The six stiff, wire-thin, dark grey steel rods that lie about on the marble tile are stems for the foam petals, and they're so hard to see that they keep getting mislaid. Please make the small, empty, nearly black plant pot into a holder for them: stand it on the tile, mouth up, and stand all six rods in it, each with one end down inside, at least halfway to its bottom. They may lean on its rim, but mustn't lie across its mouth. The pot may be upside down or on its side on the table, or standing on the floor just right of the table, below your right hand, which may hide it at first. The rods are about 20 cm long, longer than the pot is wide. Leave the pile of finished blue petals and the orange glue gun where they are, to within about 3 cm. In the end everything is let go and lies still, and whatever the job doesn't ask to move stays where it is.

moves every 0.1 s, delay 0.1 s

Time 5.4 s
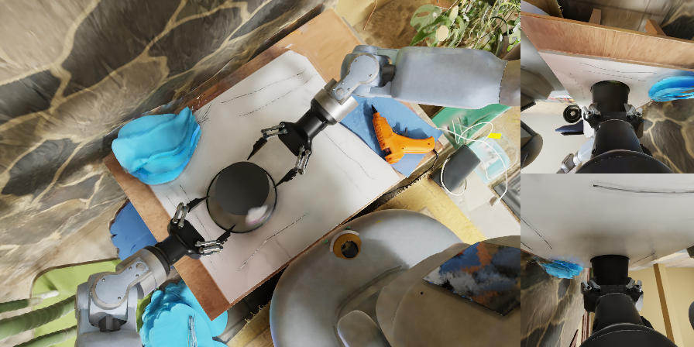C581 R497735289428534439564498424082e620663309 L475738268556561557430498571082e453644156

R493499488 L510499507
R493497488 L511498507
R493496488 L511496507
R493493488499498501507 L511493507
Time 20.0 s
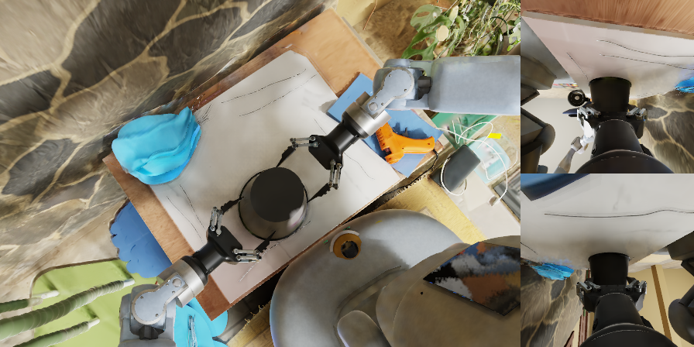C581 R512735281429536440564498423097e637659308 L496737267565541564430498572097e459650153

R492496490 L509498505
R492496490 L509498505
R492496490 L509498505
R492496490 L509498505
R492496490 L509498505
R492496490 L509498505
R492493490 L509495505
R492491490 L509493505
R492487490 L509490504
R491484489 L509486504
R490482489499499503500 L509484505502501498500
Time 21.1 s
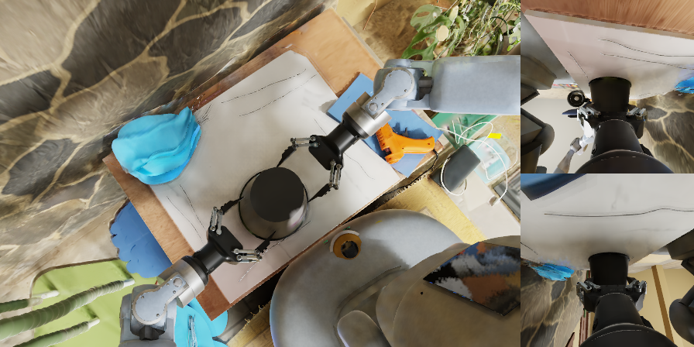C581 R512734281429537440564497423097e637658308 L496737266564543564430499571097e459649152

R490481489499499503500e498493507 L510483507502501498500
R490481488498499503500e497493508 L512483508503501498500
R489481488498499503500 L512483508503501498500
R489484486498499503500 L512486506503501497500
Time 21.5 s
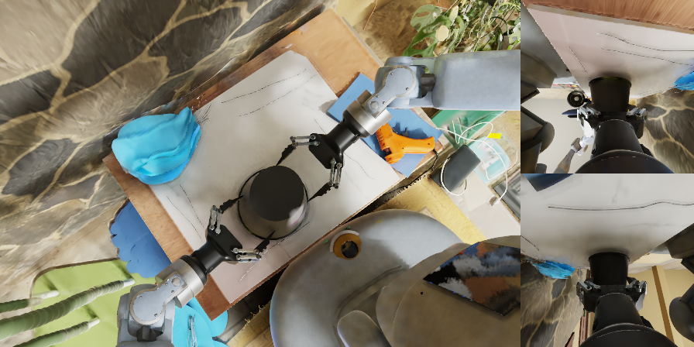C581 R512732282429538441563498423097e638656310 L496734267564543564430498571097e458648152

R489485486498499503500 L513488506503501497500
R490486486497499503500 L513489506503501497500
R490486486497498503500 L513489507503501497500
R490486487498498504500 L513489507503501497500
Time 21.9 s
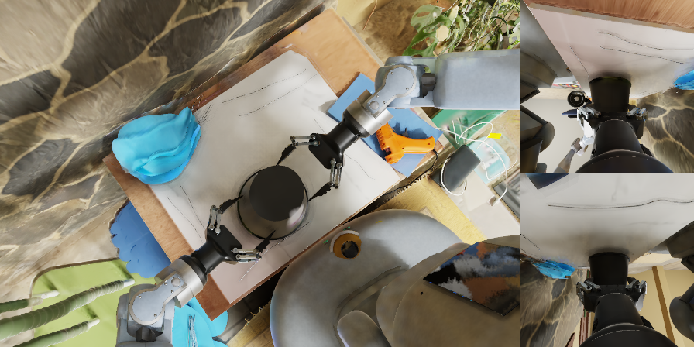C581 R512731282429538441563498423097e638655310 L496734267564543564430499571097e458647151

R489487486498499504500 L513489506503501497500
R490487486498499504500 L513489506503501498500
R490487486497499503500 L513489506503501498500
R490487486497499503500 L513489506503501497500
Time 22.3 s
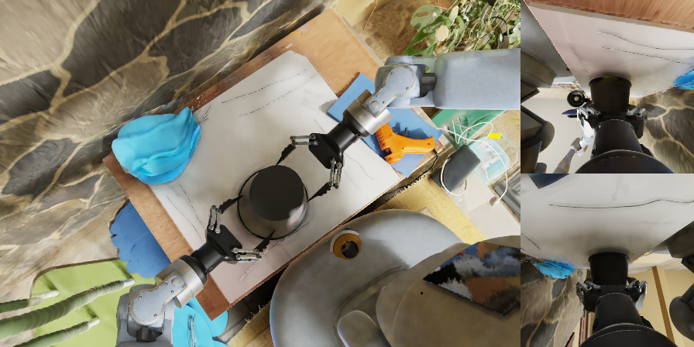C581 R512731282429538441563498423098e638655310 L496734267564543564430498571097e458647151

R490487486497499503500 L513489506503501497500
R490487486497499503500 L513490506503501497500
R490487486498499503500 L513490506503501497500
R490484486495499502500 L513486506500501495500
R489480486492499500500 L513483507498501492500
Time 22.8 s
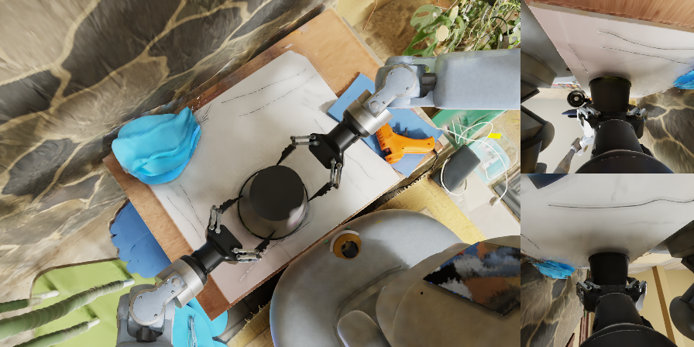C581 R512731281429538440563496422098e638655311 L496734267564543563430501571097e458647152

R488477488489499498500 L512479508497501489500
R488476488487499497500 L511478508496500488500
R488475489486499497500 L512478509495500487500
R488474489485500497500 L511477509495500485500
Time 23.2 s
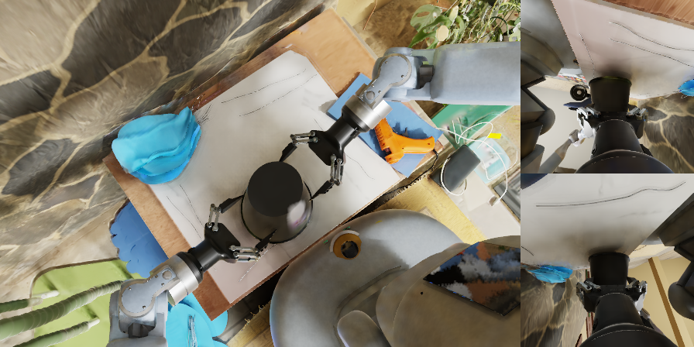C581 R512727281432535435562478424098e636655312 L497729267570540559431518570097e457647153

R487475490485501497500 L511479510495499485500
R488478490484501496500 L512482510495499485500
R488479491484501497500 L511484510495499484500
R488481492485501497500 L511485510495498484500
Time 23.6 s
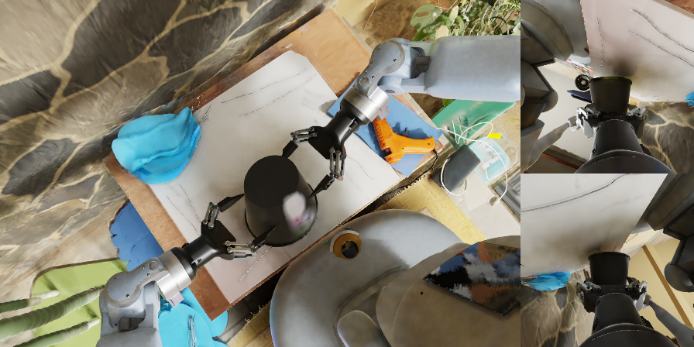C581 R512722282433528431556458429099e634655312 L497724268575533557434539565098e457649156

R489483492485501497500 L512487510496498484500
R488484493485502498500 L511488509496497484500
R489484493484503498500 L511490509496497484500
R490487492485503497500 L511490508497497484500
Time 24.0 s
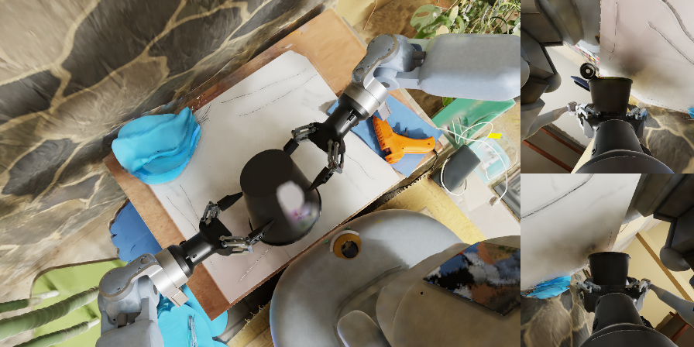C581 R512719284432519429549440437099e631657311 L497721269578523559441557557098e458653158

R491489493485504497500 L512491508497496484500
R491489493485504498500 L511492508497495484500
R492491493486504498500 L512493508497495484500
R492491494486504497500 L511493508497495485500
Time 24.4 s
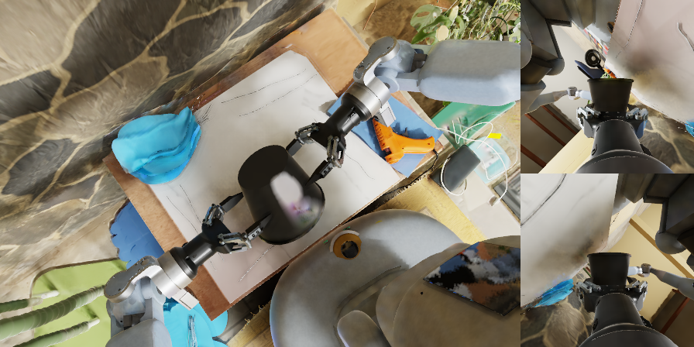C581 R512718286428511432540426446099e631660309 L498720271576511564449572547098e461657159

R492492494486505497500 L510494508496495485500e506507502
R492493494486505497500 L510495508496495485500e506506501
R493495493486506497500 L512497507495495486500
R492495494486507497500 L513498507494495487500
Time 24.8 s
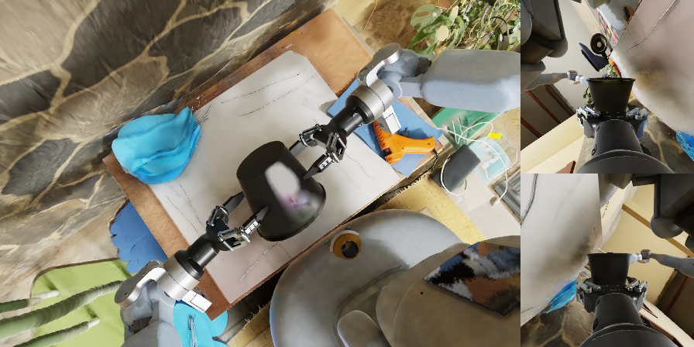C581 R511718288422504438529414458100e633662306 L497719274570502571460584536098e464659159

R494496493486507497490 L514499507494496487500
R494496494486506497490 L513497508495496487500
R494496493487506497504 L513497508495495488500
R494495493487507496500 L513496508494496488500
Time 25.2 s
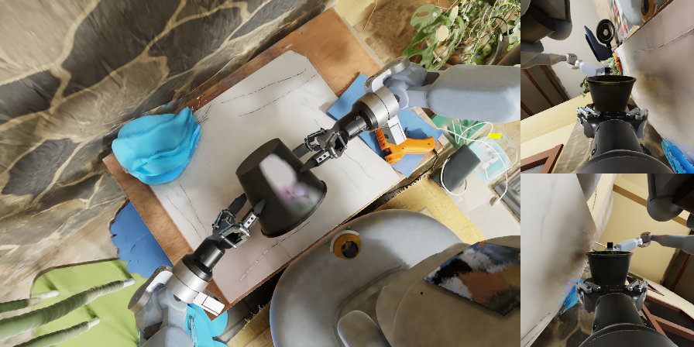C581 R511720290415499448518406471099e637664302 L497720276563500578471593523098e466661157

R495494492487507496500 L514495508494496489500
R494493491488507496500 L513493508494496489500
R494493490488507496500 L514493508493497489500
R495493490488507496500 L514493509493497489500
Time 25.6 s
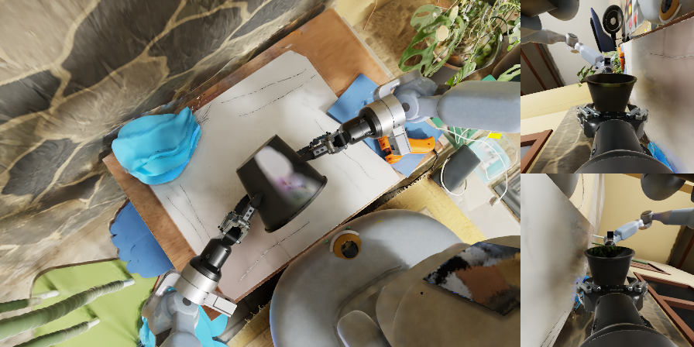C581 R511721293408500462506401485099e642665298 L498721278556502583484598509098e469661154

R495493486492502498500 L513492506497499493500
R495491482496498501500 L513490503501501497500
R493491482498497502500 L512490504502502499500
R493492482498497502500 L512491504502502499500
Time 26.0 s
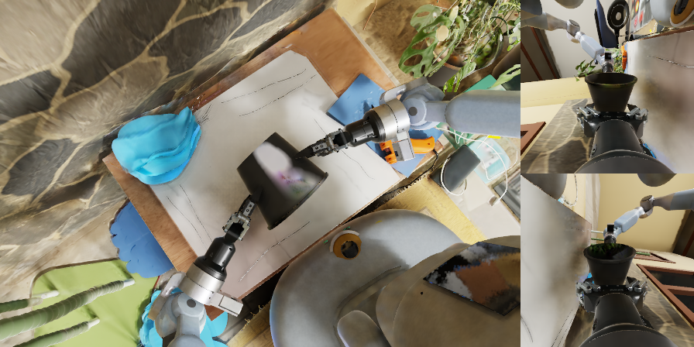C581 R511721294406501466503401490099e645665296 L498721279554503584488599504098e469661152

R494492482498497502500 L512491504503502499500
R494492482498497502500 L512491504503502498500
R494492482498497502500 L512491504502502498500
R494493483498497502500 L512492504502502498500
R494492483498497502500 L513491504502502498500
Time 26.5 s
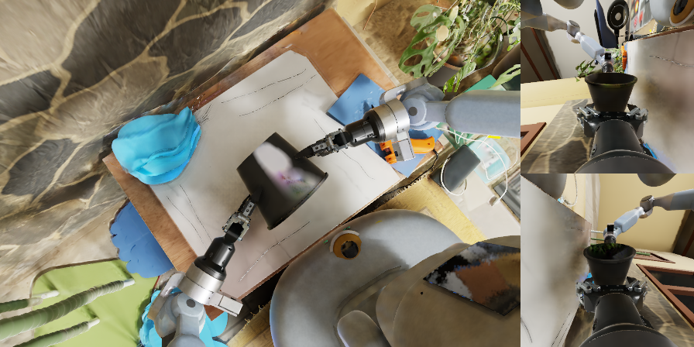C581 R511721294406501466503401490099e646665296 L498721279554503584488599505098e470660152

R494492482498497502500 L513491504502502498500
R494493482498497502500 L513492504502502498500
R494493482498497502500 L513492504502502498500
R494493484496499500500 L512492505500501496500
R494493485493501499500 L512492506498499495500
R495493485492501498500 L514492506496499493500
R494493485491502497500 L514492506496499493500
R494492486490503496500 L514491507495499492500
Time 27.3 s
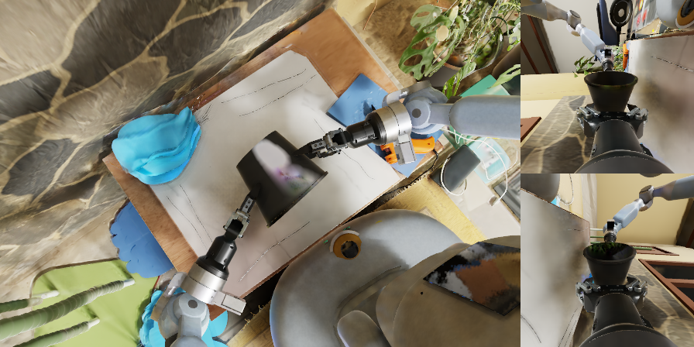C581 R511721295404504472496400498100e648664294 L498721281550506586494600497098e470660150

R494492486489503495490 L514492507493499491500
R494492485488502494490 L514492508492499490500
R494492485488502494504 L514491509492499490500
R493491485488502494500e506494502 L515491509492499490500
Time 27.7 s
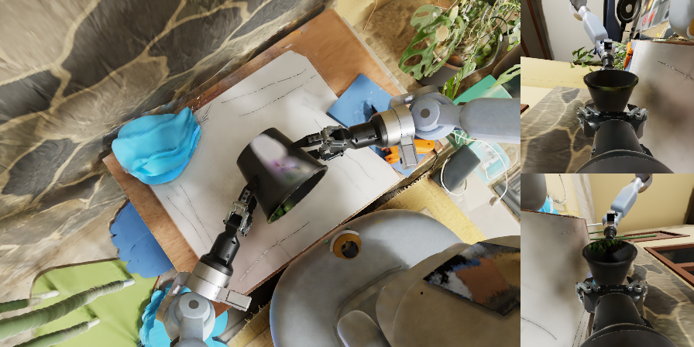C581 R511723297403513480485402513099e652663293 L498722283546513588507598482098e470658148

R493491485488501494500e504494504 L515491508491499490500e492493500
R492491484488500494500 L515491508491500490500e490492502
R492492484487500494500 L517492509491501490500
R492491485487500494500 L518491510491501490500
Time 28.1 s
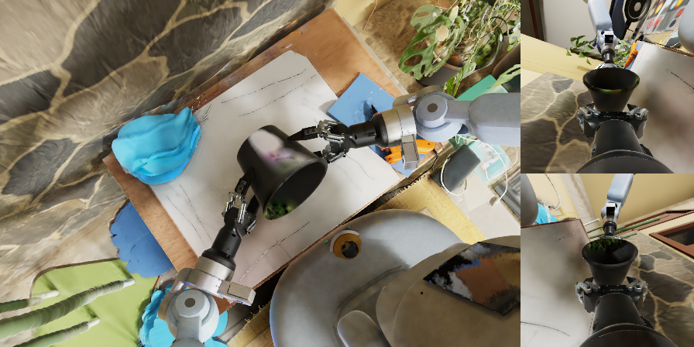C581 R511724299404523484473408530099e655660294 L497724286544523587520592466098e467656148

R492490485488500494500 L518490509492501490500
R491489486488499494500 L517488510492501490500
R491488485487499494500 L517489510491501489500
R490488485487499495500 L516488511492502489500
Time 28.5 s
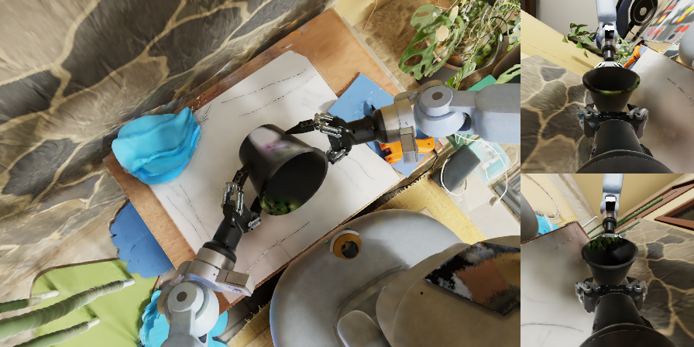C581 R512726301408535484462419545099e656658296 L498725288545533583531581451098e465654149

R490488484487498495500 L517489510492502489500e490498511
R489488484487498496500 L516489511492502489500e490499512
R489488485486498496500 L517488511492503489500
R489488484486497496500 L517488511492503489500
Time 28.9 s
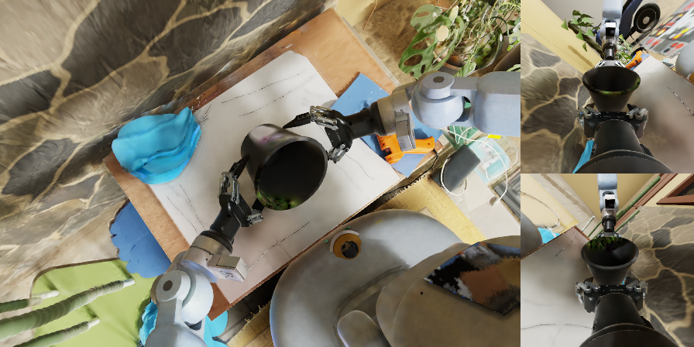C581 R512728303412543480454434559099e655656298 L497726290550540577541567438098e461653153

R489487485486497496500 L517487511493503488500
R489488484486497496500 L516488510493503488500
R488489485485497496500 L515490510492502488500
R488491485485497497500 L515491510492502487500
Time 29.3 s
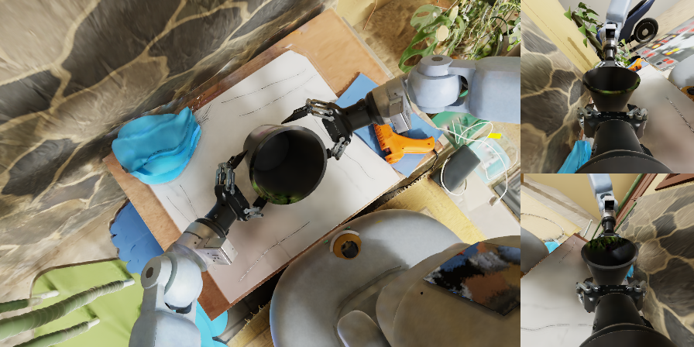C581 R513728304418549471447451569099e652655302 L498726292557545569548550428098e459653157

R488492485485498497500 L515492511493502487500
R488493485485498497500 L516494510493502487500
R487493485485497498500 L516494511494502486500
R487494484484497498500 L515495510494502486500
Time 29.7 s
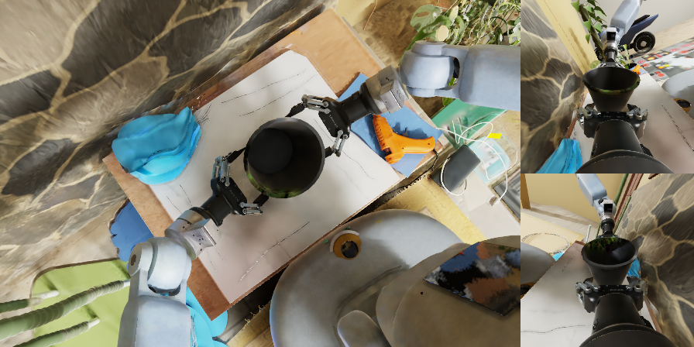C581 R513730305422550462443471577099e648656304 L497728293564545562554531422098e458656163

R487495485484498498500 L515496510493502486500
R487493485490498501500 L515493510497502491500
R487494486491498501500 L516493510498501491500
R488495484487498499500 L517494509495501487500
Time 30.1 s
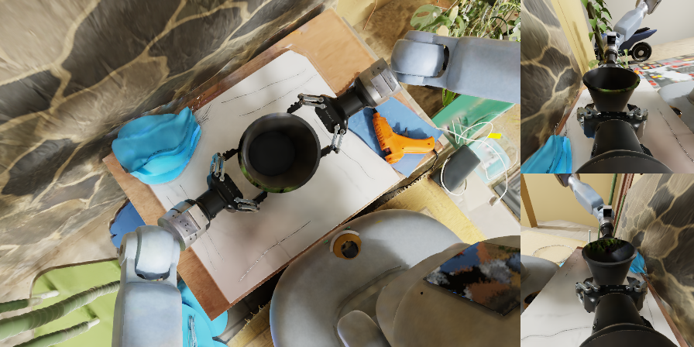C581 R513732305425548454442486580099e643658306 L497730294570544557556516419098e458658168

R488494485490498500500 L516493510497501490500
R487493485490498499500 L515493510497501490500
R488494484486498498500 L516494509494501487500
R487493485490498500500e485511496 L514493510497501491500
